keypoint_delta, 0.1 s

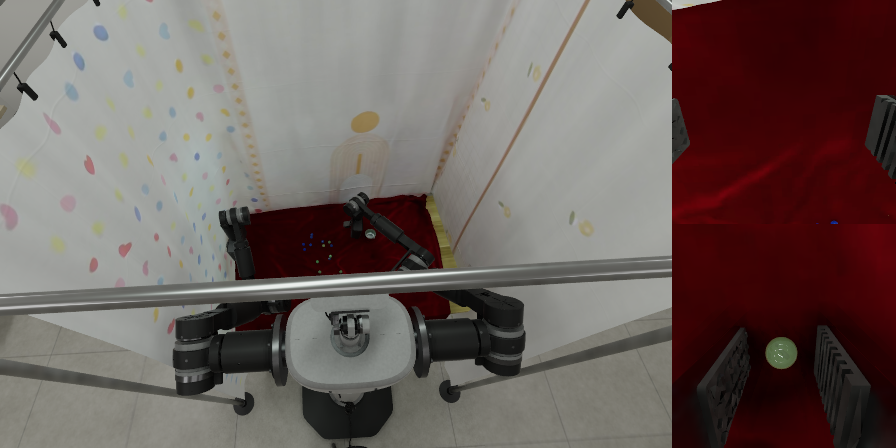R 53 1415 783, -11 99 0, 4 1 100, 31. L -433 1307 634, 0 100 1, -1 -1 100, 80. Camera 1429, -2 86 51, 100 2 0

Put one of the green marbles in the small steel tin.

R499501499501500506501500495 L498500501500499501500499501
